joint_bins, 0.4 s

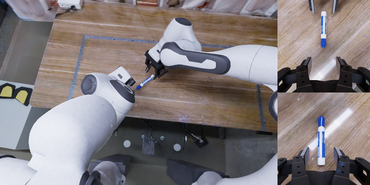R joints -22 53 54 -102 -21 126 -144, 527 76 72, -31 30 -90, 71 71 -1, 45. L joints -23 -5 11 -159 -70 167 54, 417 183 118, 30 -30 -91, -70 -72 1, 45. Camera 148 108 934, 30 3 -95, 9 -100 0

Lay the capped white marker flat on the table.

126 126 130 129 130 124 127 135 128 128 128 128 128 128 128 136
